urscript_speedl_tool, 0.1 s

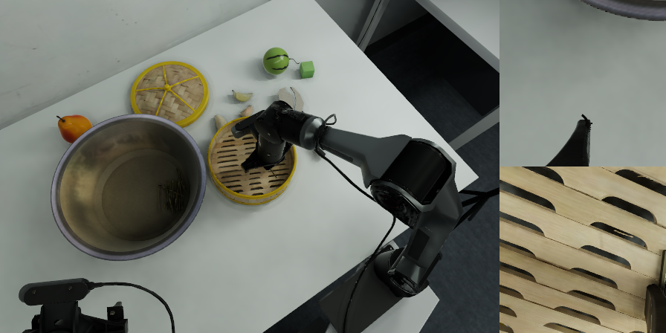R 53 746 287, 1 100 -1, 84 0 54, 3. L -261 596 -41, -13 94 33, 99 10 9, 77. Camera 783, 1 94 35, 100 -1 0

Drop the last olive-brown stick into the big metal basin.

speedl(in_tool([0.058, -0.162, -0.180, 0.45, 0.13, 0.40]), a=5) # right
rq_move(255) # right
speedl(in_tool([0.000, 0.000, 0.000, 0.00, 0.00, 0.00]), a=5) # left
rq_move(55) # left
